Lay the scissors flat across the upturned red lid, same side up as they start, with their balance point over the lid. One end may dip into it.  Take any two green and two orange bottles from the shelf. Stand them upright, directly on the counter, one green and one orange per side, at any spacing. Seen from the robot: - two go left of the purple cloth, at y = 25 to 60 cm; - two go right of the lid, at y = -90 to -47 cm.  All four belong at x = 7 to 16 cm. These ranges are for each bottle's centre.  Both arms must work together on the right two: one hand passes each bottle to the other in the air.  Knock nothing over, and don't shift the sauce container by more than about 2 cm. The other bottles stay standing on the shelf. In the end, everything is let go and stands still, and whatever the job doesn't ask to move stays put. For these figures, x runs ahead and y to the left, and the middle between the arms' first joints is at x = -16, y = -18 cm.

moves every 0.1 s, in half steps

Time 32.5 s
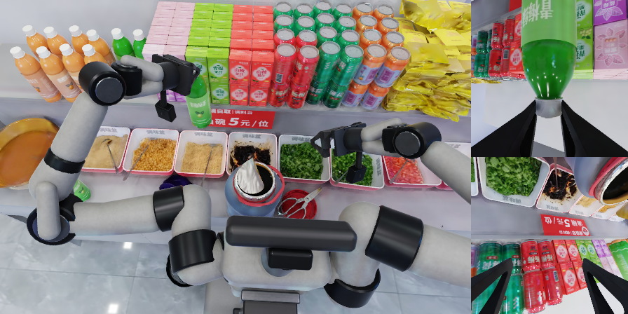C561 R558660359460575553411481459088e613602261 L477625385545553572414505551028e412632293

R388412534544462504500 L644478488507540503490
R386430538541462506500 L638474494509538503490
R387442540538462506500 L635478493509536503490
R399462537531468503500 L618486493508532504490e552412523
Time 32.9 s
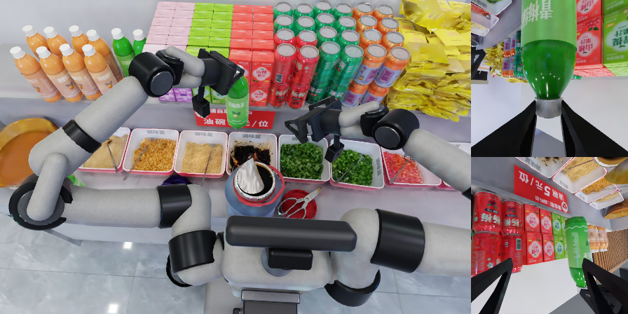C561 R537646366444558559424494435088e616605272 L504623383562552559430502571028e418611295

R414476534525474505500 L599490493506528506490e550442531
R442486529518484505500 L566492501502518499490
R462490523514490503500e493504536 L539500505502510499490
R479494512508494502500e490494514 L523484499505506497490
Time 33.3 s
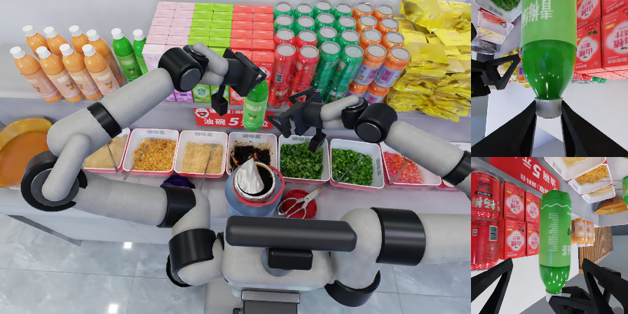C561 R528646371437552558431498428088e617610283 L516626383567554551439502579028e425604300

R490488507507496500500 L512472499508502497490
R491482501507498500500 L504474502506500498490
R496492501 L504476502506500498490
R496494501 L503476501506500498490
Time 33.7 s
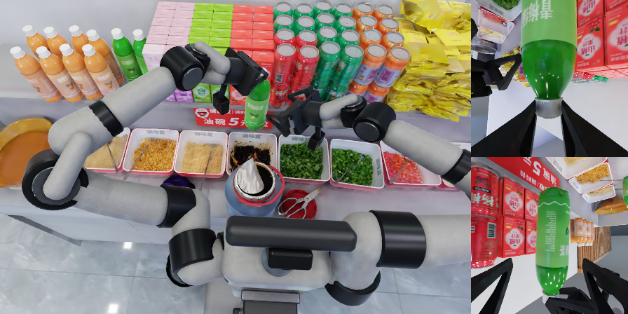C561 R527644371437551559432500427088e616609283 L516625383568553551439502579028e425603300

R497496499 L503476498508500497490
R497496499 L503476498506500498490
R497496499 L503476498506500498490
R496496501 L503476498506500498490
R496496501 L504476499508500497490
R497496499 L504476499508500497490
R497496499 L504476499508502497490
R497496499 L504476499508502497490
R496496501 L503476501508500497490
R496496501 L504476499506500498490
R497496499 L503476501508500497490
R497496499 L503476501508500497490
L503476501508500497490
L503476501508500497490
L503476501508500497490
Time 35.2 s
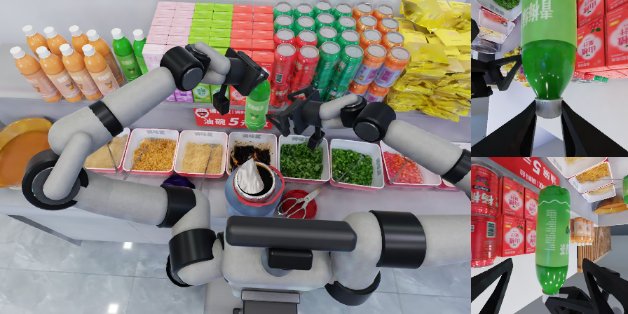C561 R527644371437550559432500427088e616609283 L516625383568553551439502579028e425603300

L503476501508500497490
L502480499
L502486499
L500492500
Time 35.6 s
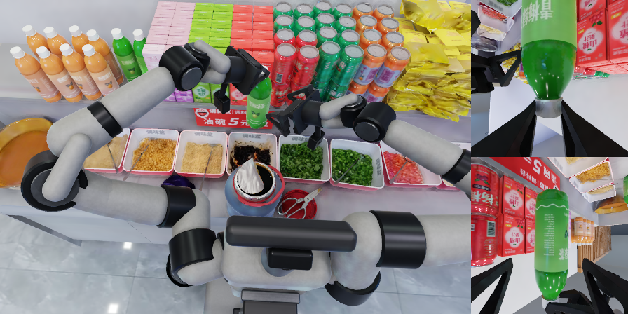C561 R527644372437550559432500427088e616609283 L517623383569551552439501580028e425603300

L501494502
L501494502
R488498511 L501494502
R473496521 L500496500
R460494530 L500496500
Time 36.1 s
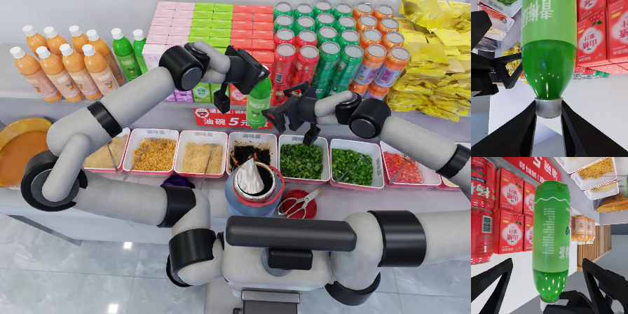C561 R523643374437549560432502427088e616610288 L517623383569551552439501579028e425603300

R456496532 L500496500
R456498532 L500496500
R458502531e477504552 L500496500
R468504524e478500539 L500496500
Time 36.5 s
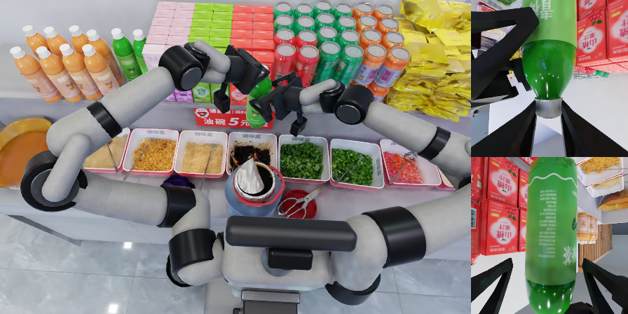C561 R516642381437549560432501427088e613612298 L517623383569551552439501579028e425603300

R473502518
R483500507498498501460
R495502503496500501460
R500504500497500499460
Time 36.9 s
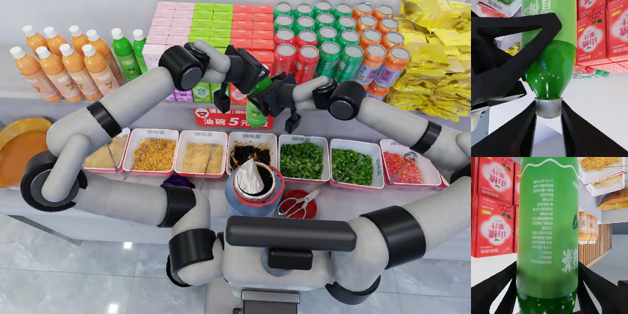C561 R512642383436549560432501427062e611612302 L517622383569551552439501579028e425603299

R503504501497500499460
R503504501497500499460
R503504501497500499460
R503504501
R503504501
R503504501
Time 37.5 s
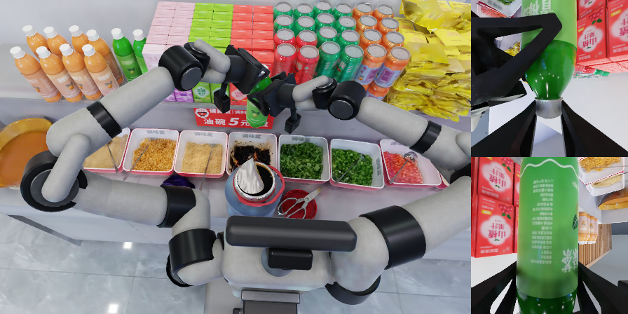C561 R512642383436549560432501426061e611612302 L517622383569551552439501579028e425603299

R504504499
R504504499
R502504499
R501504497
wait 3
R501504497
hold
L500500500500500500527
L500500500500500500527
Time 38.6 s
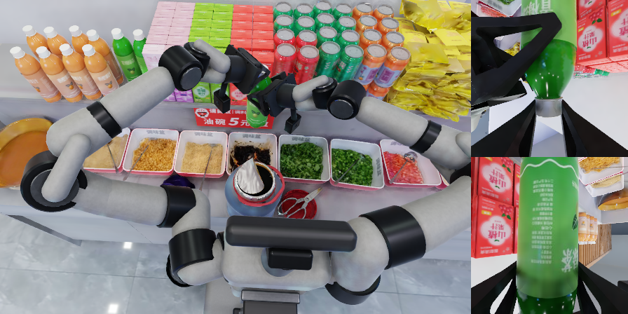C561 R513643383437551559432501426061e611612302 L517621383569550553439500579039e425603299

L500500500498500501524
R496486505 L499516498495500503506
R494482506505500504490 L500516500
R496484505 L500516500
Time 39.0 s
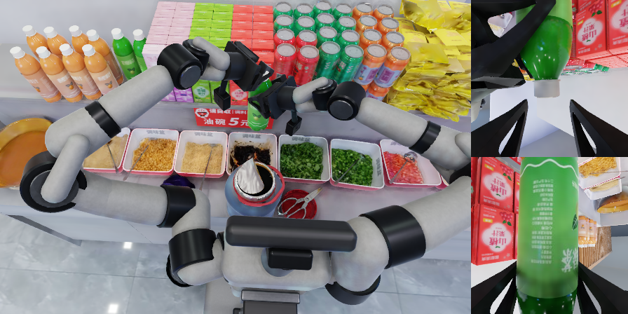C561 R513644382437552558432500426061e611613302 L517620383569549553439500579053e425603299

R498488504 L497516499
R497488502 L490506492
R497488502 L481496486
R514490500504504502490 L462484480
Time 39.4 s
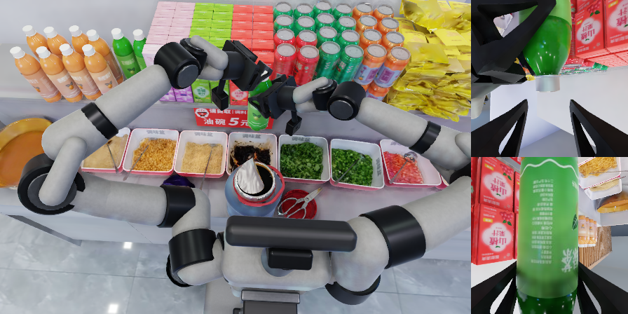C561 R514644383437551558432500427061e611612301 L515618381569549553439499579053e424604298

R534492496504508502490 L448480480497496499500e469542487
R570498486503516501490 L426486490497488499500e462558487
R589504478501520502490 L414496498498482501500
R619504476501528502490 L398518513496472501500
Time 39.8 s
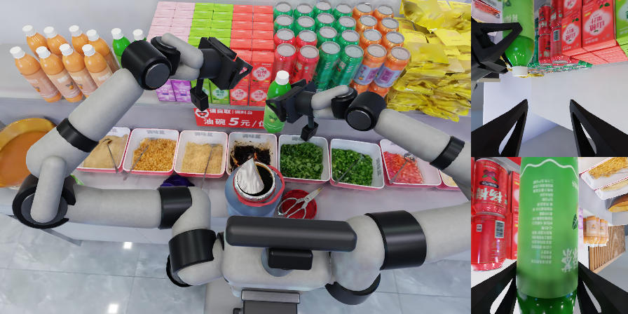C561 R529645380444551566424500435061e615609287 L501613379564549559432500574053e417614295

R639504477503534501490 L389524522496466501500
R644508470502534499490 L388530523496466501500
R644508470503534501490 L388530523497468499500
R642508472504534499490 L387532526497468499500
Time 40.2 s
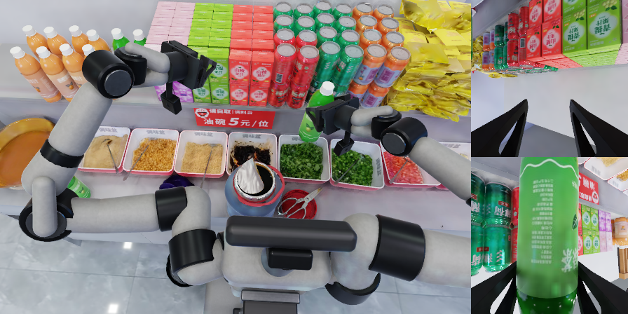C561 R557648374461552576411498455061e614604264 L479616383549548572417500556053e412628293

R641510470506534498490 L385536527496466501500
R637514468505532497490 L386536524496466501500
R635516467503532498490 L388534523496466501500
R637522468504532499490 L388536523496466501500
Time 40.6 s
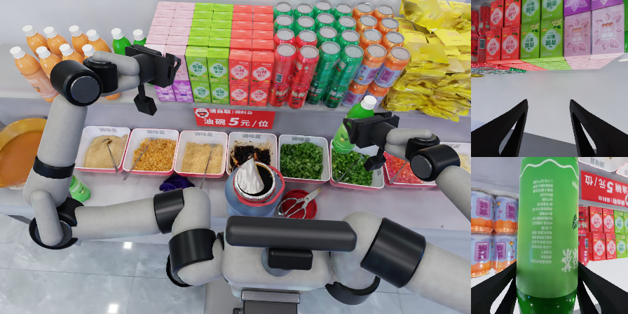C561 R584653368479551583403499476061e608602247 L456619388531548582406501535053e411638291

R645528468503534498490 L389538524495466503500
R644536463502534499490 L388538523494468502500
R635536464502534499490 L388538523494468502500
R635538464503534498490 L388536523496466501500
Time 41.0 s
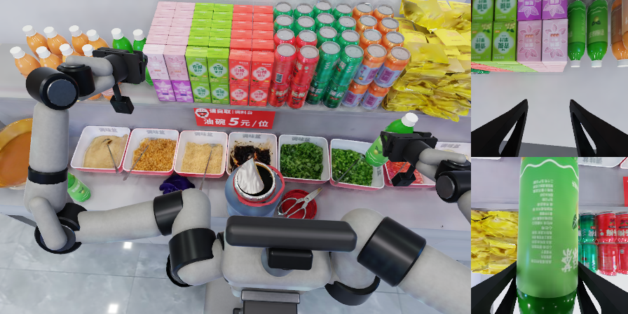C561 R612661360499551586400499499061e604601242 L433622393511548587401502512053e410643290

R635540464503532498490 L389538522494466502500
R637542463501532497490 L390540526494466502500
R634542463501532497490 L392542529494466502500
R631540465503532498490 L403548542494466502500
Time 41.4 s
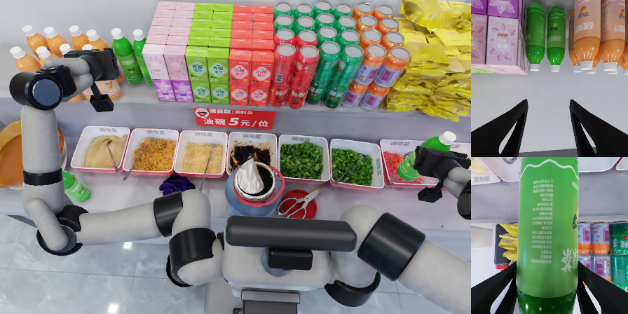C561 R640670352520551584403501523061e604601243 L411627398491549587401503488053e410645290

R631542465502532499490 L408546550495466503500
R627546467502532499490 L427546556493468504500
R629548469502534499490 L438544559493470504500
R620566470502536499490e535516566 L459540554493478504500
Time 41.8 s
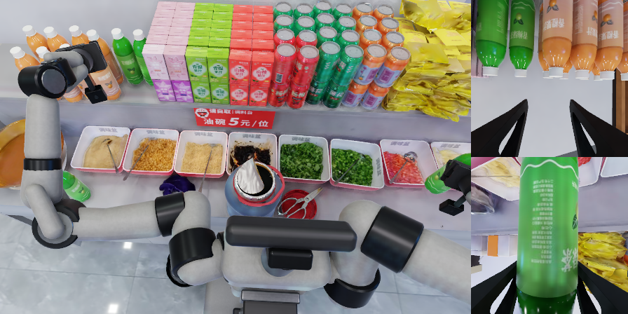C561 R666679344539550577411500545061e609603251 L395633409471549582406502466053e410639293

R611582471502536499490e540526577 L470536549495482503500
R585610476499536498490 L483530536495488503500
R568632476497538499490 L492530527492492503500
R537636490500534500490 L500524514494496502500
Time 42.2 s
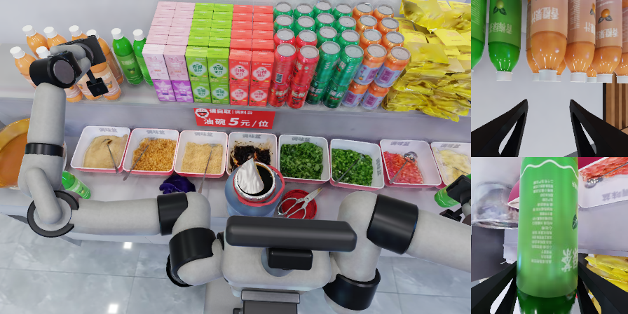C561 R683701339558550564426500567061e617612266 L391635416463549579409501458053e411633295

R519636499500530500490 L503520505494500502500
R498620504498514501490 L506520501
R498598501 L506520501
R507556500 L504520499
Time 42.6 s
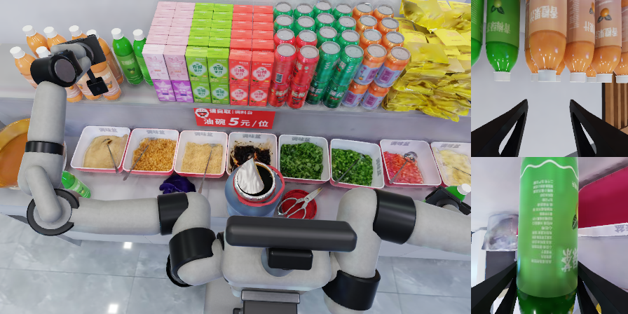C561 R683724339563552558432500573061e622627278 L390635416463549579410501457053e412632296

R509532503 L506520498
R506520506 L506520498
R507516503 L506522501
R506514501 L506520501
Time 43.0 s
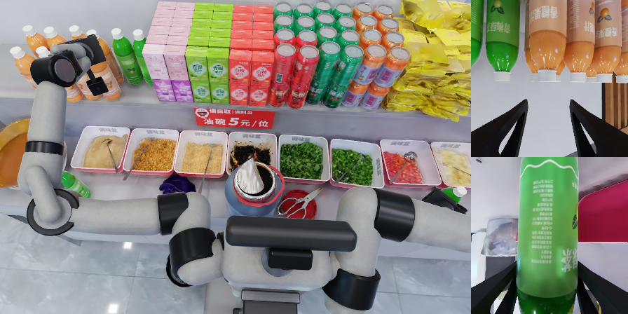C561 R684729340563551558432500573061e622632281 L390635416463549579410501457053e412632296

R503520498 L507520500
R501516497 L504522499
R497514495 L507522500
R496512493 L507522500
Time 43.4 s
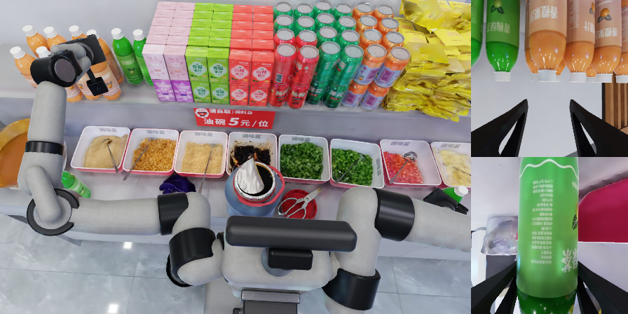C561 R685729340564549559432500574061e622633281 L390635416463549579410501457053e412632296

R494514494 L507522500494502502500
R494512494 L506522501
R496512493 L506522501
R494514494 L506522498
R494512494 L507520500
R494512494 L506522501
R494514494 L506520501
R494512494 L506520498
R496512493 L506520498
R494514494 L506522501
R494514494 L506520501
R494514494 L507520500
R496512493 L507522500
R496512493 L506522501
R494512494 L504522499
R494512494 L506520498
R494512494 L507520500
R496512493 L506520501
R494512494 L506520501
R495510496 L507520500
R495510496 L506520498
R495510496 L504520499
R495510496498500501529 L506520501
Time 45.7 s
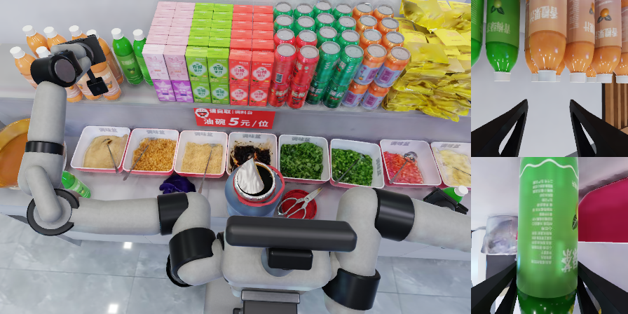C561 R685729340565548559432500574062e622633282 L390635416463549579410501457053e412632296

R495510496498500501529 L507520500
R495508496498500501527 L504520499
R499502496498502501508 L506522501
L507520500
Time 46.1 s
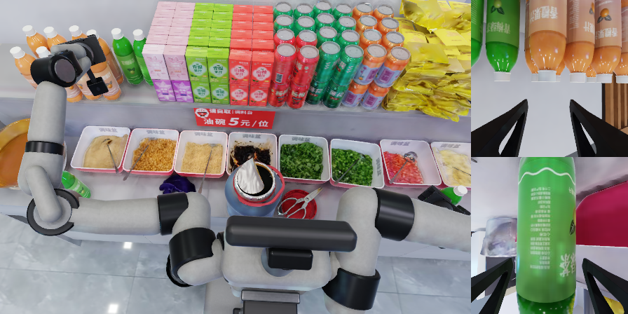C561 R684730340564549559432500574088e622633281 L390635416463549579410501457053e412632296

L507520500
L506520501
R488492486 L502532511
R475482474 L502544521
R457462461 L498554530493500500500
R450440459 L495556532493500500500
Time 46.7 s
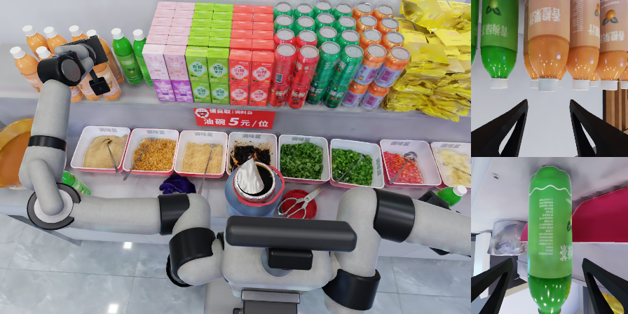C561 R678727333564552557433500574088e621628277 L389639420462549579410501456053e413629298

R458422463 L495546532494502502500
R470412470 L495540532494504502500
R484424484 L496538527493502500500
R490446492 L497536521494502502500
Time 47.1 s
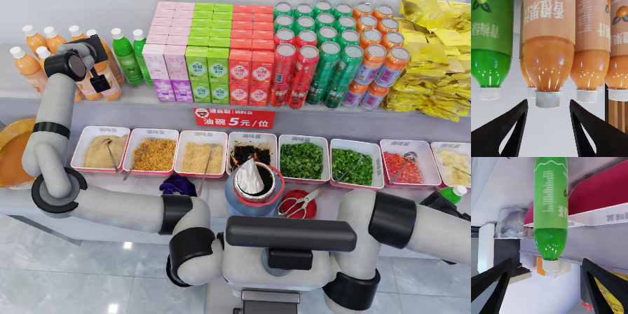C561 R673713328565549558433500575088e618615268 L387643426462548579410501457053e415624302

R494478494 L503530512494502502500
R493496497 L502530503493502500500
R497500502 L506526501494502499500
R495500503 L506524498
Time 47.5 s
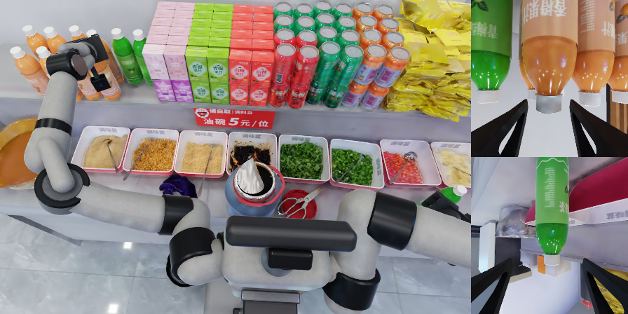C561 R672711327565549558434501575088e617613266 L386643427463548579410501457053e416623304

R497500502 L506524498
R497500502 L506524498493500500500
R497500502 L507522500494502502500
R497500502 L506524498
R496500501 L504524499
R496500501 L506524498
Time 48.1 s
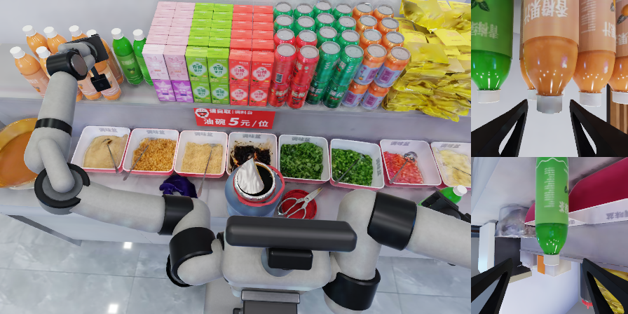C561 R672711327565549558433501575088e617613266 L386643427463549579410501457053e416623304

L506524498
R497500502 L506524498
R497500502 L507524500
R497500502 L506524498494500499500
L504524499
R497500502 L504522499
L506524498493502500500
L506524498493502500500
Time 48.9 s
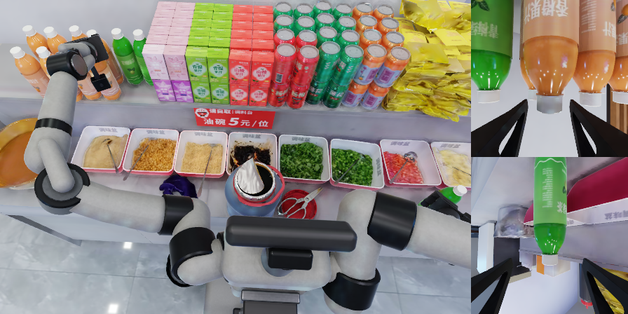C561 R672711328565550558433500574088e617613266 L387643428463548579410501457053e416623304

L506524498
L504524499
L504524499
L503524498
L505526497
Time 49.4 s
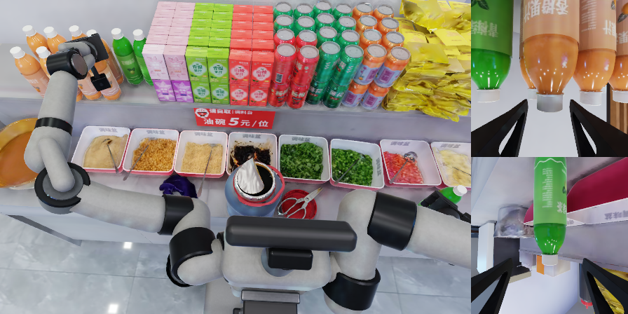C561 R672711328565550558433500574088e617613266 L386643428463548579410501457053e416623304

L505524497
L504524499
L504528499496502501493
L505534497496502501493
L505534497494502499460
L504530499493500500460
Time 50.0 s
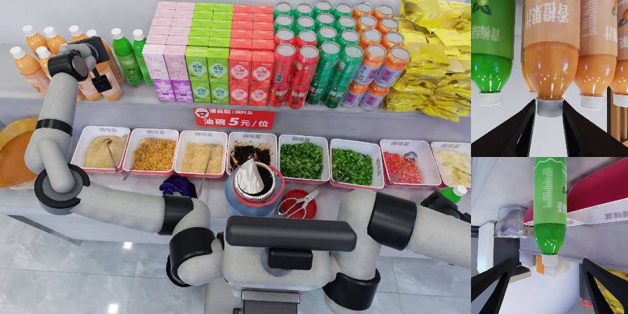C561 R672711328565550558433500574088e617613266 L387644428463549579410502457031e416624304

L504524499494500502467
L503526498494500502472
L503524498496502501473
L503524498496502501473
R483492504500494500500 L507506496
R468484510500488500500 L507488493494500502490
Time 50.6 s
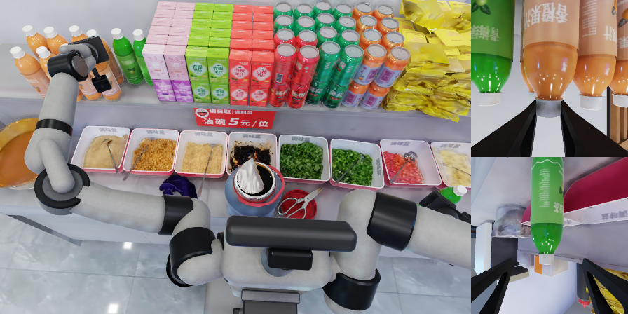C561 R669711329562550560431500572088e616612265 L387644427463549579410501457028e416624303

R445466518502482499500 L512468478496504501490
R434452523502476499500 L517450464497508502490
R410438532503468501500 L529446435501518502490
R401430535502464499500 L537444412506526501490
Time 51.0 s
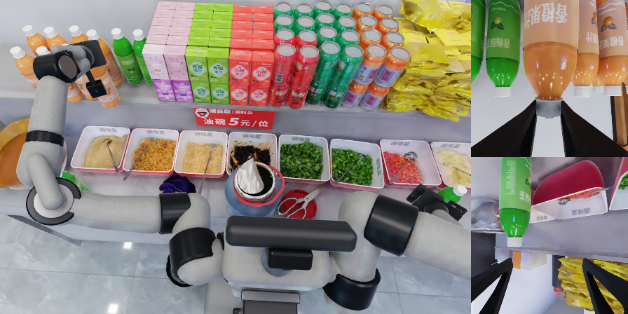C561 R653702334550550571418501557088e612606257 L391640417470553579406499465028e413629297

R389426536502462499500 L554456398508532497490
R390426538502462499500e457454461 L562474395503534498490
R392424537502462499500e456458467 L591478417502538499490
R390432533500462500500 L610474438503538501490
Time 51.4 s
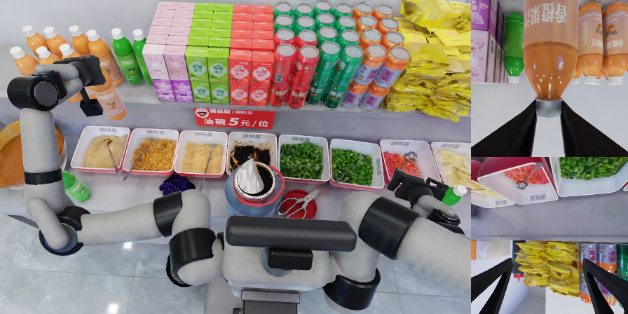C561 R629688342528550582405500532088e604598249 L404634398490552585401501487028e410647290

R389442522498464501500 L628470457502538503490
R388428534502462499500 L641470465501540502490
R383428533502460499500 L641468473501538502490
R383432531502460499500 L639464474502538503490
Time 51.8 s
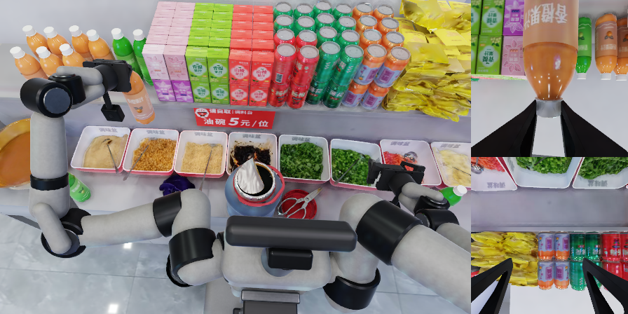C561 R605676348506551586400501506088e598596242 L430629391513552585401503514028e410648289

R382436529503460501500e504546442 L639466477502536506490
R379430531503460501500 L643468476502536503490
R369426535506456501500 L647472478504538502490
R372426536506458501500 L644478480502538503490
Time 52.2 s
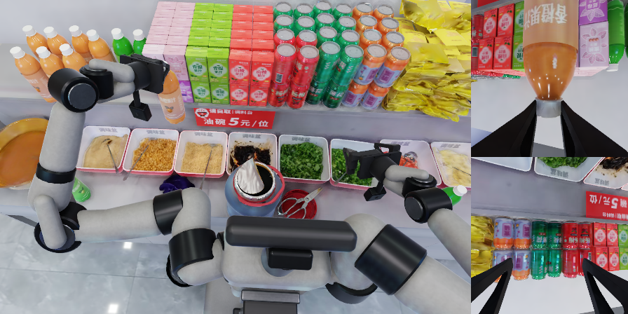C561 R582664354483551584402501480088e601603236 L457624387533551580407502537028e411641291

R364432531504458502500 L643488483499536503490
R364434527503456501500 L646492484499536503490
R366436530503456501500 L645496486499538503490
R364446531501456502500 L644500488501538504490
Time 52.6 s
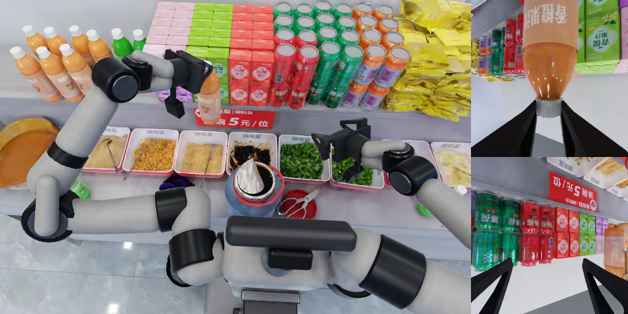C561 R556651360460549577412502453088e609605247 L485622385552550569420502559028e413627294

R369460538498458501500 L638502489501534504490
R378468544497460502500 L632504488501534504490e544422533
R402478547497468502500 L613506489498530504490e545442537
R414488541497472502500 L594512497496524501490
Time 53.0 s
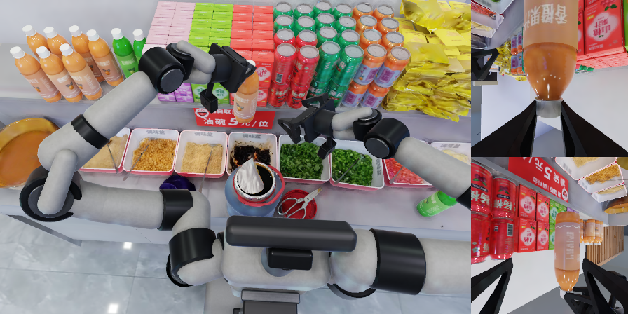C561 R533644368442549565427502432088e613603270 L509620383565550557435499576028e420612299

R441494530497480502500e490494574 L558522504494514502490
R460498520497486502500e487492549 L545510499497512499490
R480494509499494503500 L525496498
R493484507 L510498501
